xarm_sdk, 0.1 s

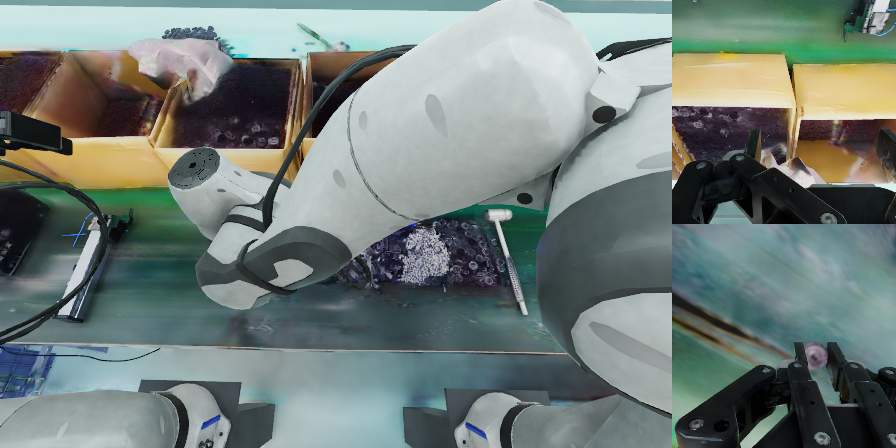R 309 197 57, 0 0 -100, -51 86 0, 21. L 346 427 380, 46 0 -89, -2 100 -1, 88. Camera 67 13 713, 46 1 -89, 3 -100 0
right.set_servo_cartesian([308.6, 196.7, 57.4, 180.0, 0.0, -149.6])
right.set_gripper_position(202)
left.set_servo_cartesian([346.4, 426.9, 380.1, -179.5, 27.1, -178.5])
left.set_gripper_position(850)

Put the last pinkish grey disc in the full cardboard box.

right.set_servo_cartesian([344.5, 205.2, 88.2, 180.7, 5.3, -153.5])
right.set_gripper_position(2)
left.set_servo_cartesian([346.3, 426.9, 380.2, -179.6, 27.1, -178.5])
